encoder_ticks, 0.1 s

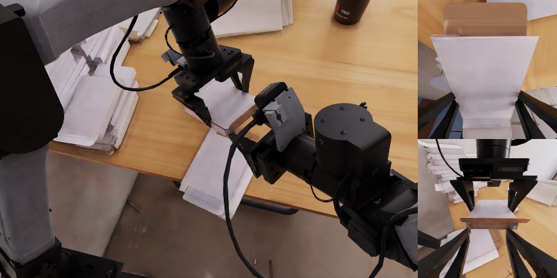R joints 46 91 35 35 -10 -3, 283 23 129, 51 78 -36, 83 -55 -1, 61. L joints -26 123 109 -80 25 -80, 328 74 115, -25 -34 -90, 82 -57 -2, 87. Camera 40 -10 558, 43 19 -88, 23 -97 -10
2566,3089,2447,2446,1933,2013,61,1753,3453,3288,1132,2328,1136,87

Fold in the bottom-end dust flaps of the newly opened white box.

2566,3088,2446,2447,1937,2014,60,1753,3453,3288,1132,2328,1136,83
